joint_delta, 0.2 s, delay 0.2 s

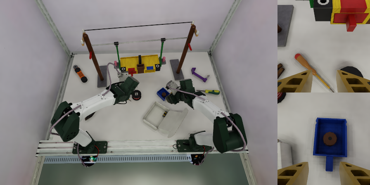R joints 14 74 39 -20 -17 -22, 295 -186 80, 46 41 -79, 66 -75 0, 35. L joints -47 88 64 -31 -36 -40, 331 97 157, 74 7 -67, 9 -100 0, 29. Camera -172 10 950, 50 0 -87, -1 -100 -1

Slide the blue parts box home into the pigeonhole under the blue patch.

R495528484548519521499 L499500500499500499501
